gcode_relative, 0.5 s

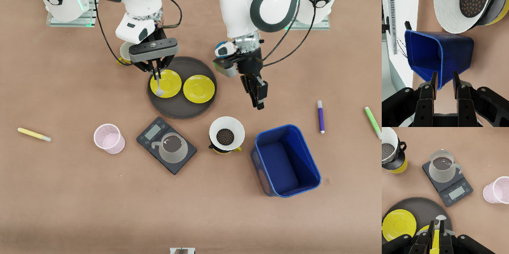R 452 -82 268, 30 6 -95, 26 -97 2, 11. L 525 233 219, 67 29 -68, -63 -26 -73, 26. Camera 880 28 1038, -32 -1 -95, -1 100 0

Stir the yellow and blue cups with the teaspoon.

T1 G91 G1 X88.7 Y-102.4 Z4.5 A-0.1 B0.0 C-10.9 S0.0
T2 G91 G1 X-93.9 Y-72.2 Z-49.9 A0.0 B-0.1 C-8.6 S25.9
